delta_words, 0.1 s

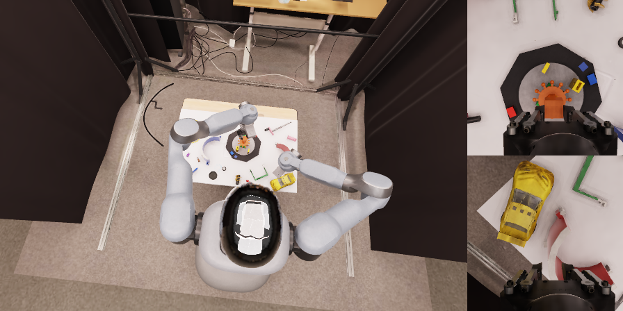R 333 1288 376, 24 94 24, -71 0 70, 30. L 81 1289 534, 0 100 0, -96 0 -29, 28. Camera 1400, 1 95 31, 100 -1 0

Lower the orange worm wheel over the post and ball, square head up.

R right 0 open 1 L left 1 down 4 near 1 tipaway 0 close 13
